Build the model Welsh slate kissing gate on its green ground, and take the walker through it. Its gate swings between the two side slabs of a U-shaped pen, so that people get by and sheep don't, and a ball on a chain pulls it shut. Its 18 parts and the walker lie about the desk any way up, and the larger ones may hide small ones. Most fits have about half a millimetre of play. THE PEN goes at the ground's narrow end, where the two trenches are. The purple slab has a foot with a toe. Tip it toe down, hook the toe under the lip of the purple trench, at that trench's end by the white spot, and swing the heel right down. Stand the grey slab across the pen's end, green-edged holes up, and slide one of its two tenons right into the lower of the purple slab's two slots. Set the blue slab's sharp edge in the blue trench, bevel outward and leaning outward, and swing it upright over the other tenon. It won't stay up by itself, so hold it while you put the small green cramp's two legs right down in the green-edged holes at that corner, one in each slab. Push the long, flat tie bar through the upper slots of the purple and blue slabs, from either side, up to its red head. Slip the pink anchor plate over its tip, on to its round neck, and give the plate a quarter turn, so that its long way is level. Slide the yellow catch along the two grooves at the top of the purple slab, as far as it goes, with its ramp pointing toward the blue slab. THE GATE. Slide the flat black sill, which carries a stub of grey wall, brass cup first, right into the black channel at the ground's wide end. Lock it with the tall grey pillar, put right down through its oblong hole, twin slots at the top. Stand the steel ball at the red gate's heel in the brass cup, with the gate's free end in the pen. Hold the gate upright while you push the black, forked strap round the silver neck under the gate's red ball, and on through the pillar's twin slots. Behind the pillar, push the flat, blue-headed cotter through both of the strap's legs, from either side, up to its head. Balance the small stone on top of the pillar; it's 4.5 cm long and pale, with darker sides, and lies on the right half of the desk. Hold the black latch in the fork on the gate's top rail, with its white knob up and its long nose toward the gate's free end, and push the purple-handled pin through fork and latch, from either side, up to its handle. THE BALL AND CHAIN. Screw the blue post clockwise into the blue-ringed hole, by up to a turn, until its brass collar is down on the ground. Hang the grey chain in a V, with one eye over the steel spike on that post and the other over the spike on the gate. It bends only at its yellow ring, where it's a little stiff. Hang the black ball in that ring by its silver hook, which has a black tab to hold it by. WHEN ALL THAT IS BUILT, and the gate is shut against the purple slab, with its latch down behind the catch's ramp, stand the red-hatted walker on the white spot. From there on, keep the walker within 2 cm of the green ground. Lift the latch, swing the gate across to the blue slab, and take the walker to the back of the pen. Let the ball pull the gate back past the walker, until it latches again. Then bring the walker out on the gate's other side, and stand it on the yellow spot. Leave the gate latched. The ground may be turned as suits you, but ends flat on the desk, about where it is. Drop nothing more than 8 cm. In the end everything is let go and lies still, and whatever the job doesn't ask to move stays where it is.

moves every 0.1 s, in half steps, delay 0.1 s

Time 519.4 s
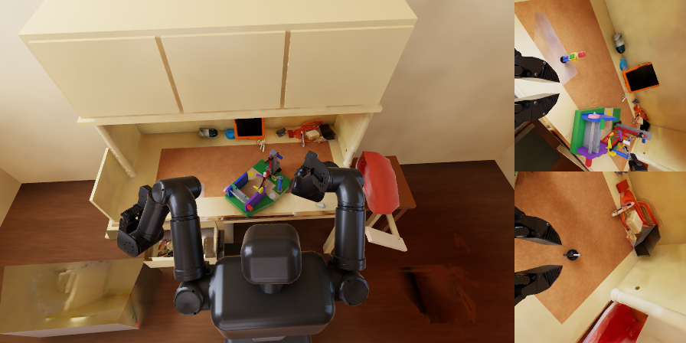C556 R562790443537572559585500447031e561679364 L407761394546557568583500444016e432677356

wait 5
R506524512501502502500
R510546524501504502500
R514552522
R512542519e518546518
R511534517e519540515
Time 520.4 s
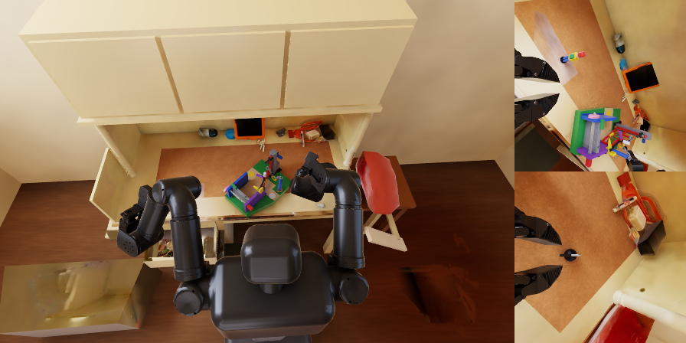C556 R564797447538571559584500446031e561685367 L407761394546557568583500444016e432677356

R512536514
R505522509
R502508504
hold
hold
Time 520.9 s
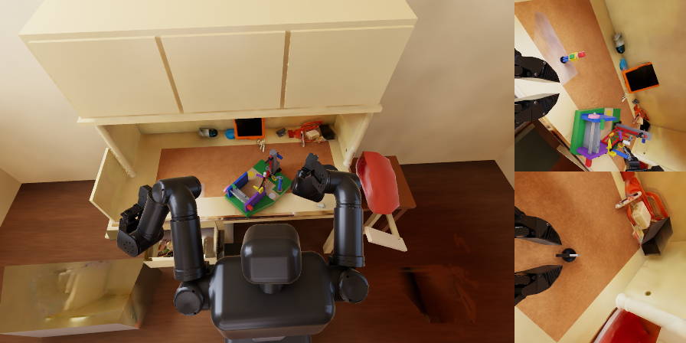C556 R565802449538572559584500446031e563691369 L407761394546557568583500444016e432677356

hold
R500500500500502500470
R500500500500502500470
R500502500500500500478
hold
hold
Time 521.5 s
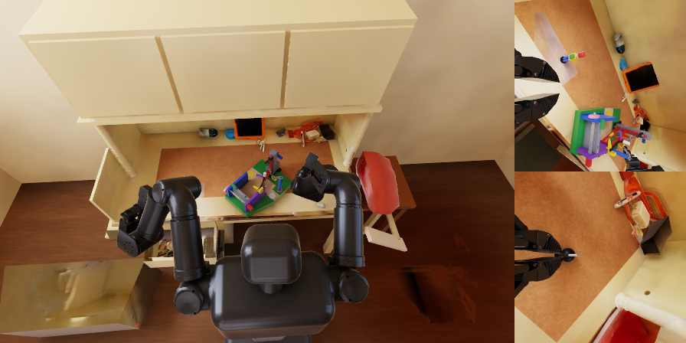C556 R566802450538571559584500445005e563690369 L407761394546557568583500444016e432677356

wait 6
R499484498
R499466498
R501450502
R504444507
R503448505
R502452504
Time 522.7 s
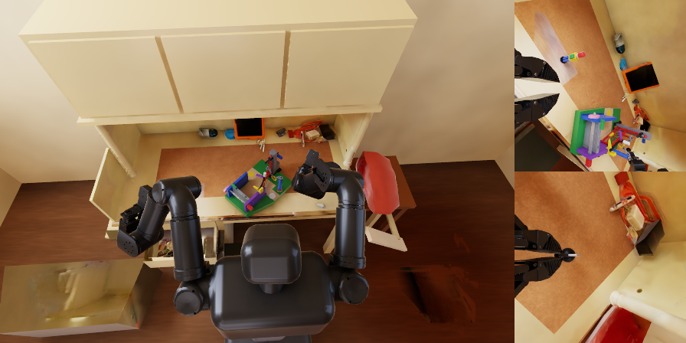C556 R565795449538572558584500446005e564685367 L407761394546557568583500444016e432677356

R500468504
R500484504
R502494504
R502494504
R502494504
R502494504
R501494502
